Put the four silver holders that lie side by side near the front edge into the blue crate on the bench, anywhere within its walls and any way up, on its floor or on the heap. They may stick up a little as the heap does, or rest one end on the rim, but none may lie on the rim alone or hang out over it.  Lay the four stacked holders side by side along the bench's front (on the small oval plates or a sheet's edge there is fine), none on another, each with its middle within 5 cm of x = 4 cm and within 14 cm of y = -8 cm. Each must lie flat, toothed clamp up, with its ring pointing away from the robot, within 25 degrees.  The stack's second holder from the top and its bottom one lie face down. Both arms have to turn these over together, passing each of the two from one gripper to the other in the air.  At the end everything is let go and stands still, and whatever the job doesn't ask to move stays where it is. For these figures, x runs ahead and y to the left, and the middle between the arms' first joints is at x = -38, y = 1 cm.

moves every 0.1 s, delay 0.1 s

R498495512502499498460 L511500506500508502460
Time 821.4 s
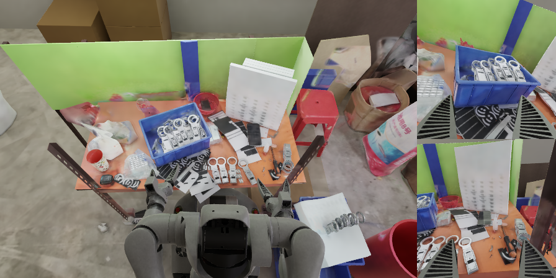C557 R573770370501536593600503498119e542708217 L448771388503538592596472508119e454728226

R495489525504498496460 L523501512500516504460
R493484533505498496460e521538506 L531499516501520505460e447526517
R491482534506498497479e522540509 L532499517501520506475e443526522
R489482533506497496489 L532500516500520507485
R491483533506498496500 L533499516500520507500
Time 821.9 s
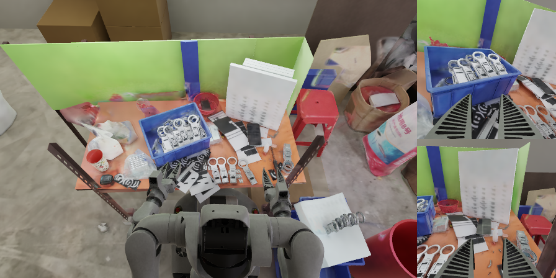C557 R572765383501530595600494501053e549724221 L461771393528540587596481478049e434738236

R491482533507499496500 L533498516500519508500
R492483533507499495500 L533497516500519509500
R493484532507500495500 L532497515500518511500
R494484533507500495500 L531497515500518512500
R495484533508500495500 L532498515501518512500e453504563
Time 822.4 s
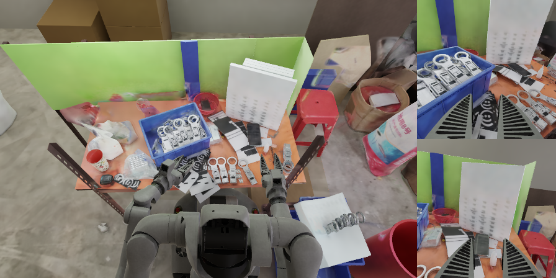C557 R571758397503521598599485500053e552740230 L476771399546546576587495451049e415748257

R496483533508501495500 L532498516502517512500e456497565
R497482532509502495500 L529500516502516513500
R499483532509503494500 L527499517503515514500
R501483532509504494500 L527499517504515514500
R503482531510504495500 L525499518505515514500
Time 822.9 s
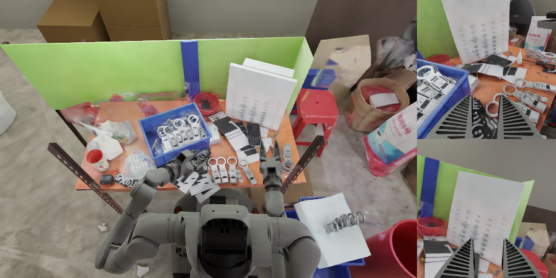C557 R572752413509507599596475493053e554753244 L494772404557554562567513427049e398746290

R506482530510505496500 L522499519505515514500e478468566
R508483529510506496500 L520499520505514514500e483463566
R511482528511506496500 L519497521506514514500
R513482526511507497500 L519494522506514514500
R517483524511507498500 L517492522507514514500
